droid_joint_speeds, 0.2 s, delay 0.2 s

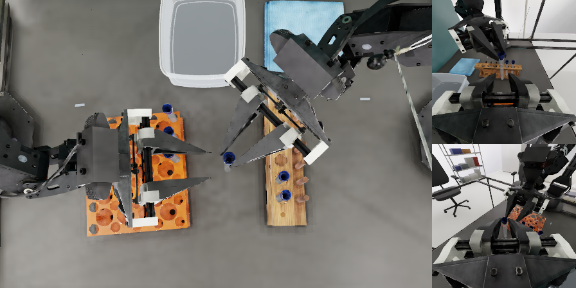R joints -14 2 35 -83 -54 56, -58 -15 216, -65 71 -26, 74 67 0, 14. L joints -20 -6 50 -46 -34 34, -67 34 181, 8 -95 -30, -100 -8 -1, 31. Camera -137 -5 688, 19 2 -98, 0 -100 -3

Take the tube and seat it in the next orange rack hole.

[0.01, 0.00, 0.01, 0.01, 0.01, -0.01, 1.00, 0.07, 0.13, -0.14, 0.10, 0.07, -0.08, 0.50]
